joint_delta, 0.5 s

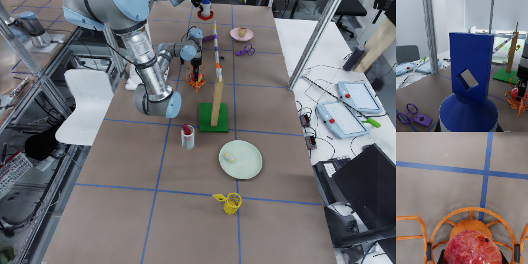R joints 20 -48 95 -94 103 250, 334 -25 57, 1 0 -100, -9 100 0, 70. L joints -37 -66 -107 -202 -91 -26, 370 432 293, 55 -75 -38, -81 -59 0, 65. Camera 406 -1129 996, -2 57 -82, 100 7 2

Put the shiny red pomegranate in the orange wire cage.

R495498476527496504518 L500500500500500500460
